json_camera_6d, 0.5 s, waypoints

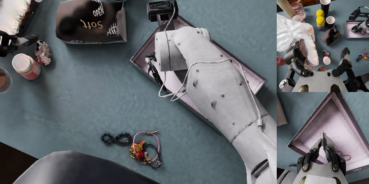R 79 -91 1041, -3 -6 100, 99 -14 2, 5. L -254 -153 849, 52 -54 66, 78 62 -11, 120. Camera 1033, 0 -15 -99
{"right": {"position": [0.079, -0.091, 1.041], "rotation": [-0.138, -0.989, -0.060, 0.990, -0.140, 0.022], "gripper": 0.005}, "left": {"position": [-0.254, -0.153, 0.849], "rotation": [0.348, -0.575, -0.740, 0.778, 0.618, -0.114], "gripper": 0.120}}

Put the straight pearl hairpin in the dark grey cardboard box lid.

{"right": {"position": [0.079, -0.090, 1.045], "rotation": [-0.143, -0.988, -0.057, 0.989, -0.145, 0.021], "gripper": 0.000}, "left": {"position": [-0.254, -0.153, 0.849], "rotation": [0.348, -0.575, -0.740, 0.778, 0.618, -0.114], "gripper": 0.120}}
